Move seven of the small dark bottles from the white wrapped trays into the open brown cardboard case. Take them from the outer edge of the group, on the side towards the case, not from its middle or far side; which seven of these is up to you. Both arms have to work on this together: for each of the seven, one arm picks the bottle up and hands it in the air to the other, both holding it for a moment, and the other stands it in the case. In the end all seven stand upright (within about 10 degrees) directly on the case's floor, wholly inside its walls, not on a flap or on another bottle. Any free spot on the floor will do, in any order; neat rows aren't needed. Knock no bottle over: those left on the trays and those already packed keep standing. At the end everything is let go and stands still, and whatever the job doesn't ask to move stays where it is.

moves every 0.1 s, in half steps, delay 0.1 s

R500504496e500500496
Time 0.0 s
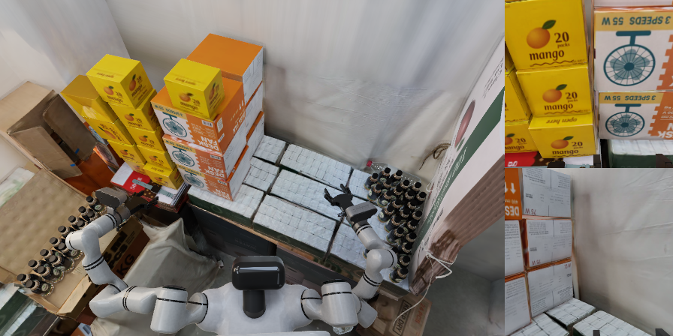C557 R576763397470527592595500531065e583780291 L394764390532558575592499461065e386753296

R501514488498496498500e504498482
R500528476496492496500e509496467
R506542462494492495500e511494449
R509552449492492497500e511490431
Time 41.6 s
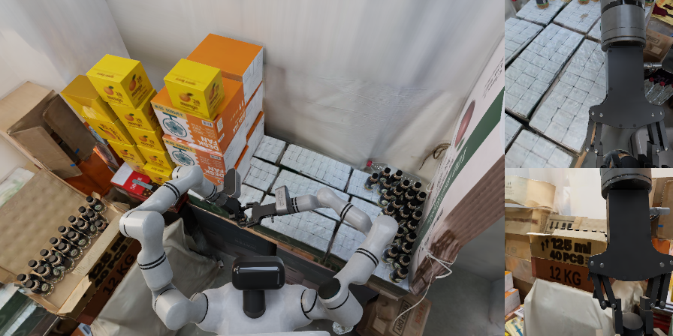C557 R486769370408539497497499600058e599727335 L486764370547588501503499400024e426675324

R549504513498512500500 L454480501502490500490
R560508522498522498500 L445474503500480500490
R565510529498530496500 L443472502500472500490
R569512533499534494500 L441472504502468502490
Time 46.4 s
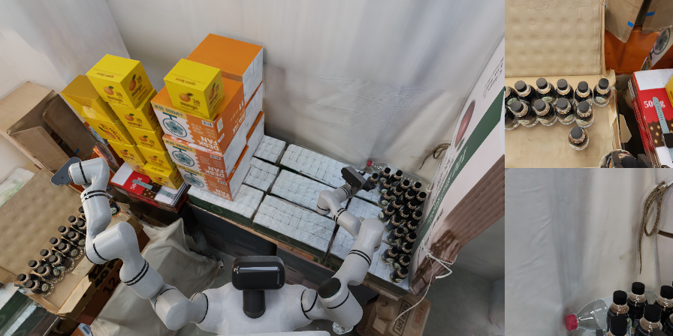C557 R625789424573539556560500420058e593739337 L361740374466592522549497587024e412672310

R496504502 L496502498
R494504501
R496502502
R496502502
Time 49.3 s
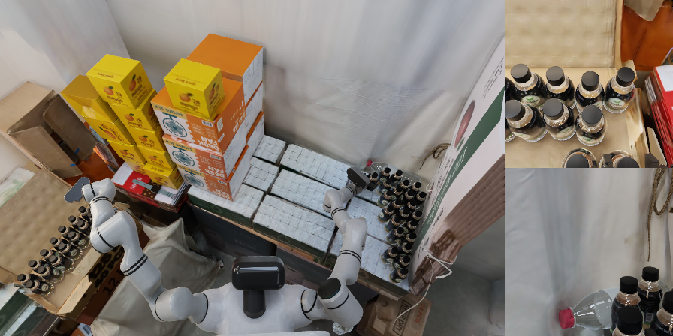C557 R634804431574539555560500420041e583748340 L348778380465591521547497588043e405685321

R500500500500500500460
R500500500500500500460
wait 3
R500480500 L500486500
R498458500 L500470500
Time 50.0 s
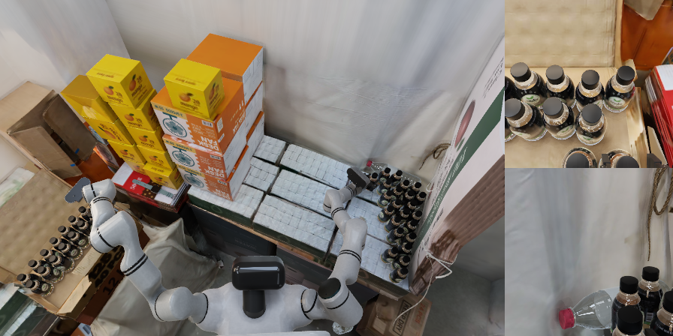C557 R634804431573540555560500420041e584747340 L348778379466591521547497588046e405685321

R506422501 L502444500
R508400499 L508430497
R500388500 L515424495
R490390497 L521428490
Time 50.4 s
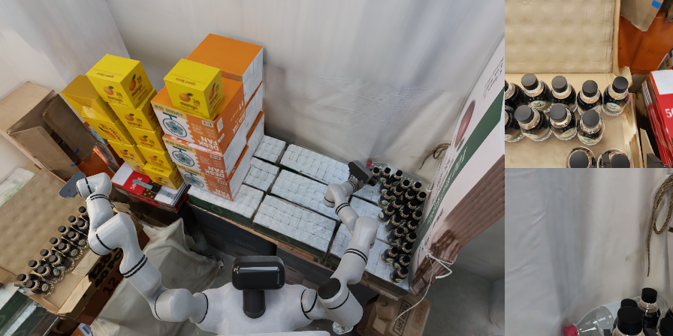C557 R632790431573540555560500420041e589740339 L349767379465591521546497589046e406682318

R488412497e517468496 L519442492
R492432497e508482497 L515454495
R498468498 L508476497
R502486498 L502492500
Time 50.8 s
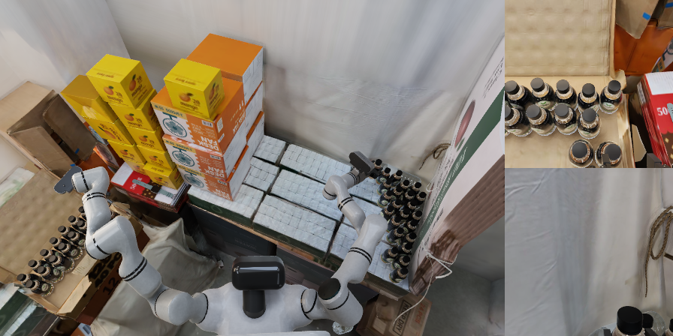C557 R630775431573540555560500420041e592733339 L353756377465591521547497588046e407678314

R504494500
R504494500
R504494500
R502494500
R502496500
hold
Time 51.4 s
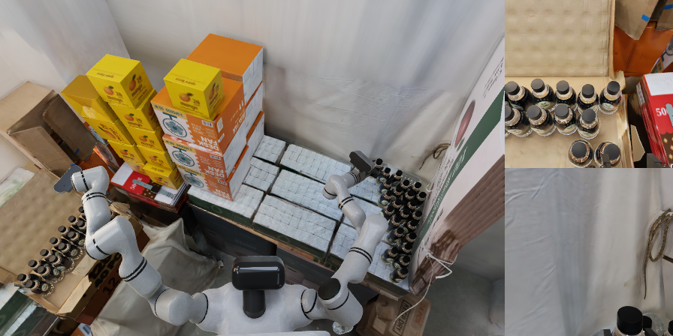C557 R630774431573540555560500420041e593733339 L353756377465591521547497588046e408677314

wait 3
R492500497500496500490 L508500501498504500500
R484500494500492498490 L514500499498510500500
R467500487500484498490 L532500499498520502500
R456500479500476498490 L542496500500524502500
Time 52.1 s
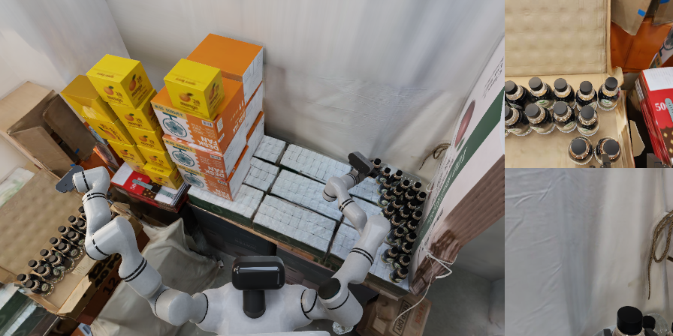C557 R627774430571539559564501423041e595732337 L355756376467592521551499586046e408677313

R448498473500470498490 L552492503502530502500
R447498468502470496490 L554492503502534502500
R443500470502470496490 L558494502502534502500
R441502472500468496490 L558494502502534502500
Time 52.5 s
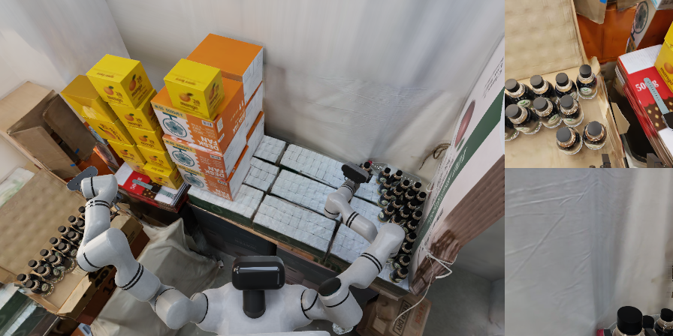C557 R614773425557537573579501438041e604731329 L366756376470592527568500573046e407673304

R440500474500468498490 L560494504502534500500
R441500472502468498490e531502455 L558494504504534500500
R439500472502468498490e529504453 L558494502504534500500
R437502471502468498490 L560494502504534500500
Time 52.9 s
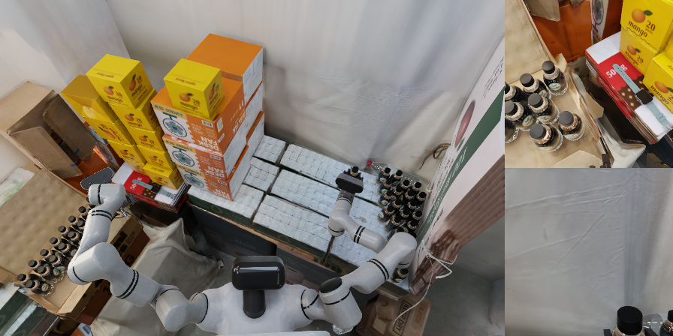C557 R601773420539535585591501458041e610730321 L378756375477591534584501554046e404672297

R436500473502468498490 L560494502504534498500
R437502471500468498490 L560494502502534498500
R439502472500468500490 L558496500502534500500
R437502471500468500490 L561498498502534500500
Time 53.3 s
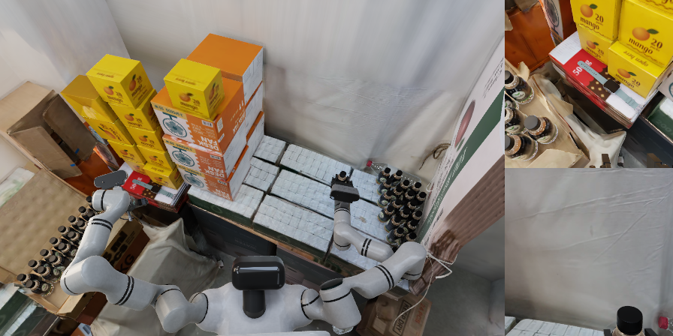C557 R587773415518534592598500481041e614728312 L390756375487591539595500532046e401673291

R437502469500468498490 L559496498502534500500
R435502471500466498490e515496455 L560496500502534498500
R437504471500466500490e513498455 L560498500502532498500
R437504469500468502490 L560498500502532498500
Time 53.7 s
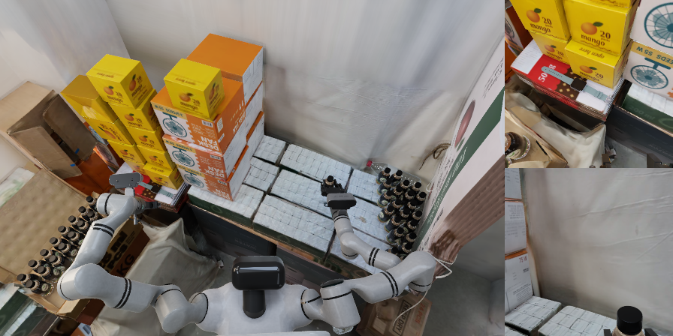C557 R573772409495533594600500505041e617726304 L402756375497591542600500507046e400674288

R435502469500468500490 L560496500502534498500
R435500471500468498490 L561496498502532498500
R435502471500468500490 L561498498502532498500
R435502471500468500490 L561498498502534500500
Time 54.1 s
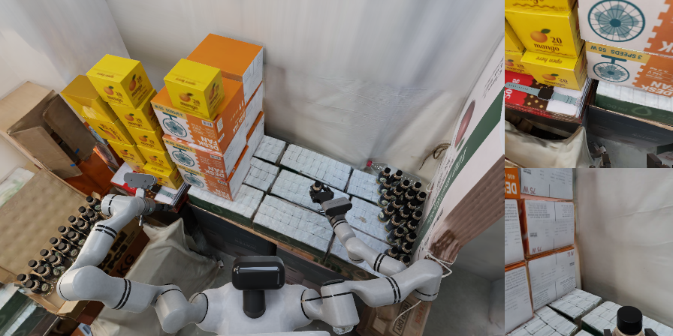C557 R559772403473532591596500528041e619724298 L414755374508590542598500483046e400674288

R437502471498468500490 L561498498502532500500
R435502471498466500490 L561500498502532498500
R437502471500468500490 L559500498502534498500
R435502469498468500490 L559500496500532498500
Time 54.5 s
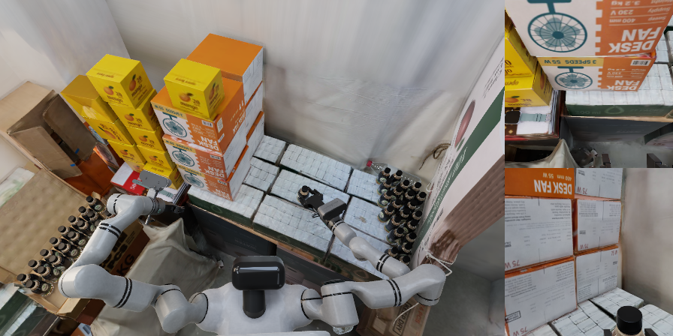C557 R546772398453533582587499550041e619725296 L427755374518590541591500459046e401674290

R433500469498468500490 L559498496500532500500
R433498471500466500490 L559500496500532500500
R431498471498466502490 L559502496500532498500
R431498471498468502490 L559502496500532498500
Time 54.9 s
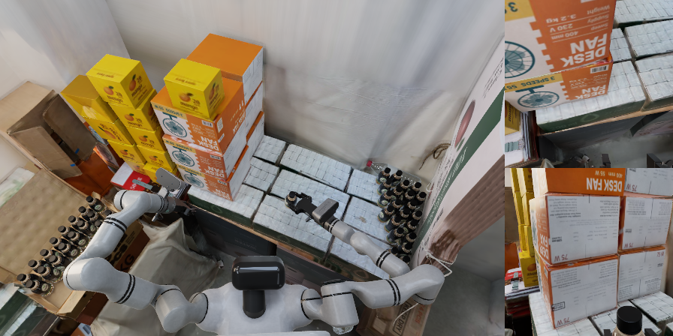C557 R533772391435534568573499569041e619727297 L439754373528589535578500438046e403672293

R429496471500466500490 L559500496500532500500
R429496471498466500490 L559500496500534500500
R429496471498466500490 L559502496498534500500
R429496469498466500490 L557504494498532500500
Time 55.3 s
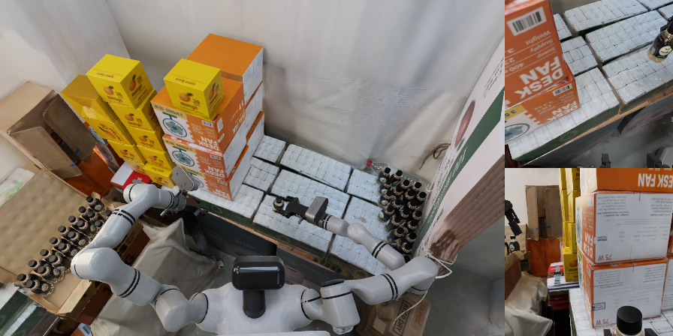C557 R519772386422535551554499584041e617730305 L451754372536589528560501420046e406671299

R429498469498466500490 L559504494498532498500
R427496468498466500490 L559502494498532498500
R427496468498466500490 L557502494500532500500
R427494466500466500490 L559502494500534500500
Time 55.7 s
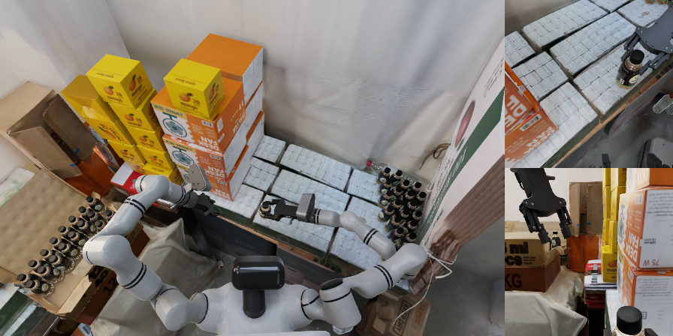C557 R506772380412537531533500594041e613731315 L463754371543588519540500408046e411672307

R433496467500468500490 L555502495498532500500
R441496470498472500490 L547504495498526500500
R452496477498478500490 L537504494498520500500
R462496480498482500490 L529502495500516500500
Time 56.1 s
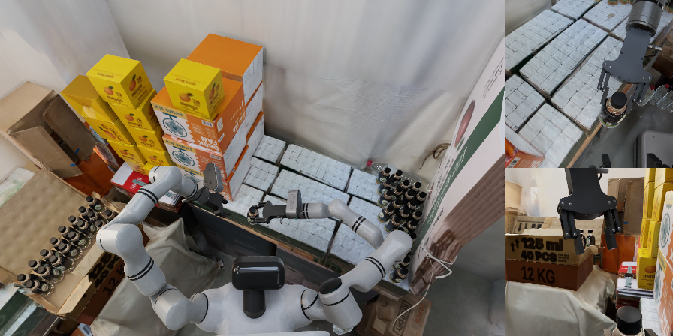C557 R494772375408538513514499599041e606733326 L473754371546588509520500402046e416673315

R468498483498484500490 L524502496500514500500
R471498485500486500490 L520502498500512500500
R475498487500490502490 L516502498498510500500
R481498488498492502490 L514502497498508500500
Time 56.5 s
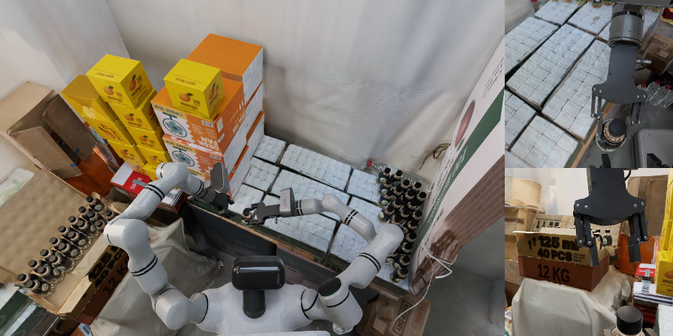C557 R489772372408539504504499600041e601733331 L478754370547588505510500401046e419674318

R485498490498494500490 L512502499
R485498490498494500490 L510500499500506500500
R485498490498492500490 L512500499500508500500
R483500488498492500490 L512500497500508500500
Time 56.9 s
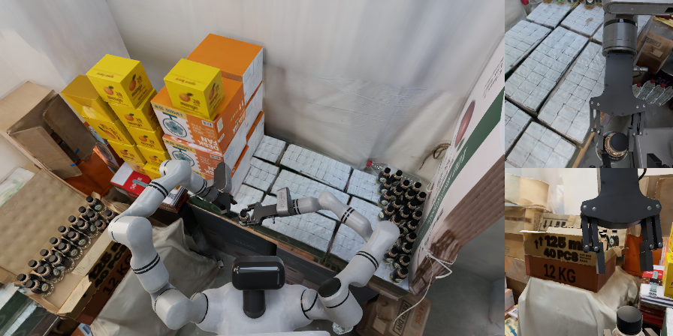C557 R486772371408540500500499600041e599733334 L480754370547588502506500400046e420675320

R487498491 L508500497
R493498493
R498498498
R496500496
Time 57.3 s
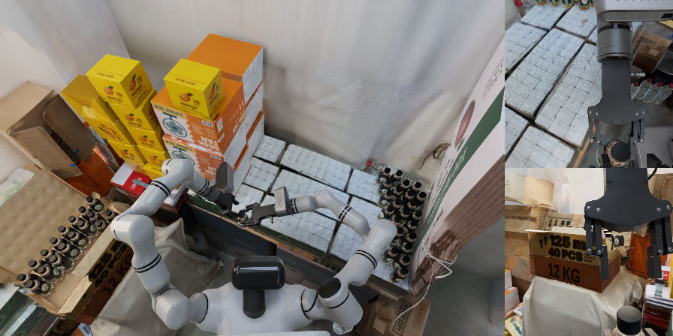C557 R485772370408540498497499600041e598733335 L482754370547588501503500400046e421675321

R496500496
R496498496
hold
hold
hold
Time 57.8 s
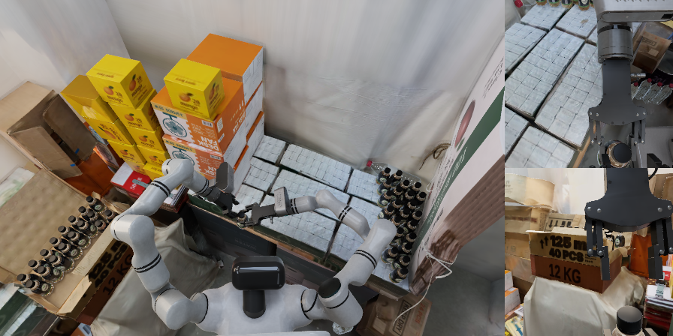C557 R485771370408540497497500600041e597733335 L482754370547588501503500400046e421675322

hold
L504514500
L510526499
L512532499
L510530501
L508526501
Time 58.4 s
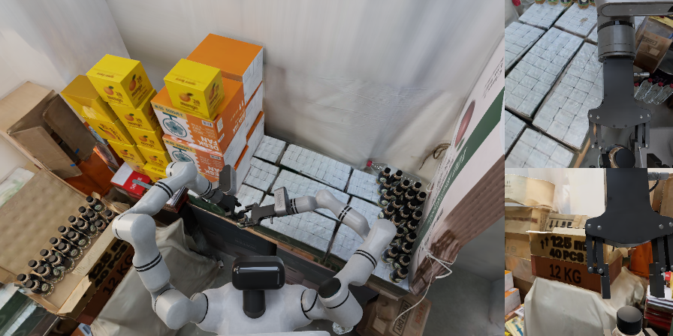C557 R484771370408539497497500600041e597733335 L484758370547588501503500400046e422676323

L506522499
L504514500
L504512500
L504514500
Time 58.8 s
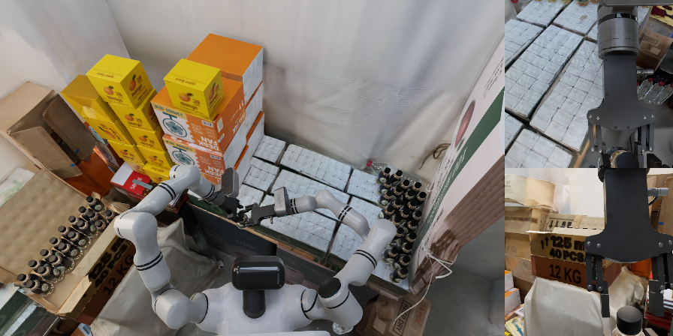C557 R484771370408539497497500600041e597733335 L485762370547588501503500400046e422676324

L504516500
L504516500
L504512500
L500508500500500500460
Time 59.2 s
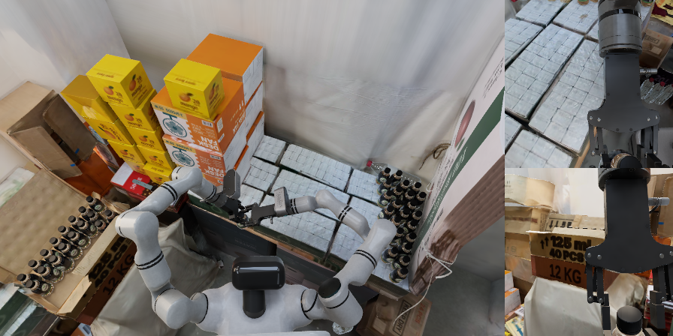C557 R484771370408539497497500600041e597733335 L487765370547588501503500400046e423677325

L498504502500500500460
L498502500500500500467
L498502502500498500476
L498502502500498500476
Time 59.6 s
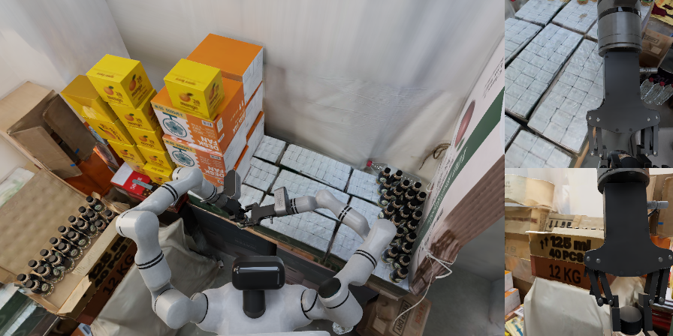C557 R484771370408539497497500600041e597733335 L487765369547588501503500400024e423677325

L498500502500500500477
hold
hold
hold
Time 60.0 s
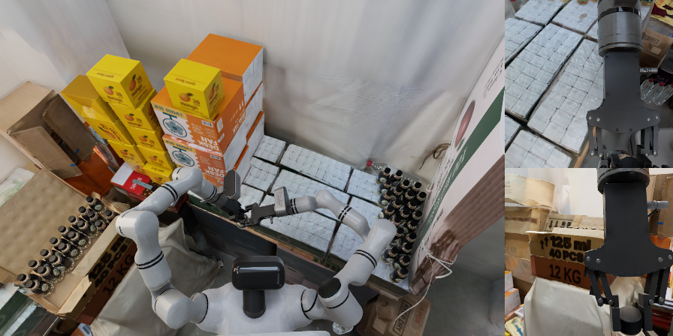C557 R484771370408539497497500600041e597733335 L487765369547588501503499400024e423677325

hold
R500500500500500500521
R500500500500500500520
R500502500500500500518
L504498498
L504498498
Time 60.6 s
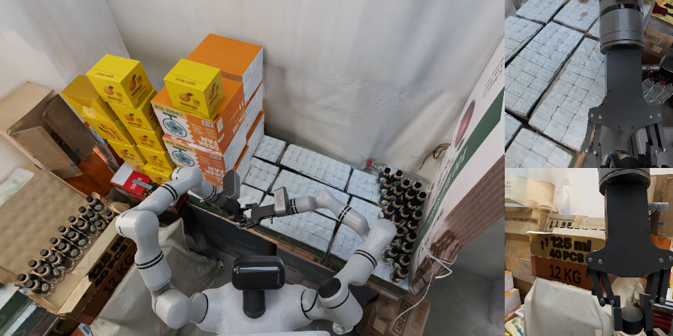C557 R484771370408539497497500600059e597733335 L486765370547588501503500400024e423677325

L504498498
hold
R510502501 L496496500
R518502502 L488494499
R535500512500506500500 L470486499502496500490
R548500519500512500500 L458480498502492500490
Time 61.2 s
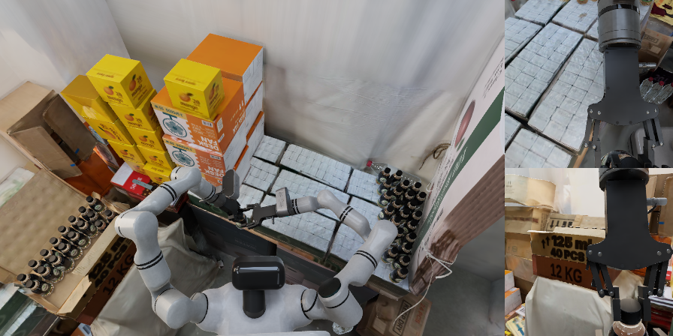C557 R487772370408539498497500600060e599733334 L485764369547588501503500400024e421677324

R555504528500522498500 L446478497500484500490
R556506538500532496500 L444476496500476500490
R558506544500538496500 L442476496500472502490
R560508546500540496500 L444472496502470500490
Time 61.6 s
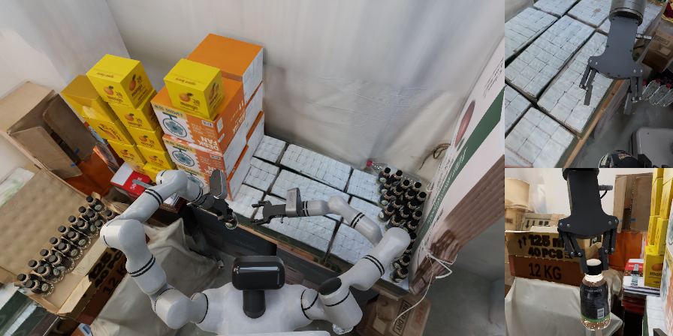C557 R497772376409540513515500599060e606731326 L475760368546588506516499401024e415674316

R560510546499540494500 L442474496502468500490
R560510546499540494500 L442474496502466500490
R560508544500538496488 L444472496504468500490
R562510542500538496488 L444472494504468502490
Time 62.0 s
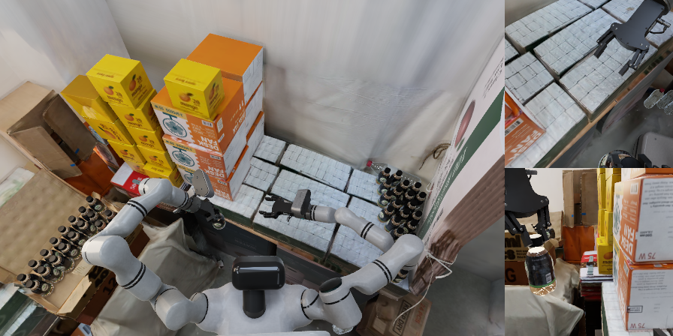C557 R508774385418543537541501591058e612724319 L463756367543589517539499408024e409672305

R562508542498540496492 L444474496502468502490
R560504542500540496500 L446474495502470500490
R560502542500538496500 L444474492502470500490
R560502540500538496500 L442474492502470500490
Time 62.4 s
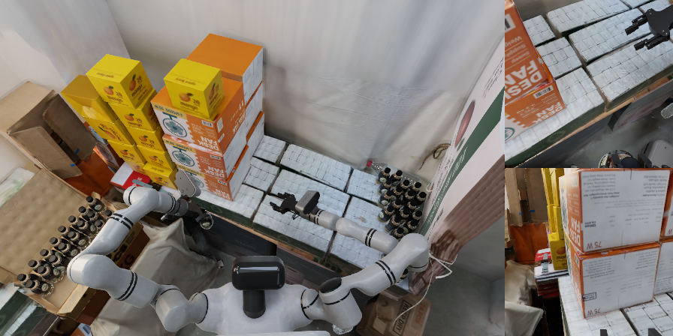C557 R520777393432545558565501576049e612715316 L452751365537589527559500420024e403673294

R560500540500538496500 L442476492500468500490
R558498538500538498500 L444476492500468500490
R559498536500538498500 L444476492502470502490
R559502534500538498500 L444476492502470502490
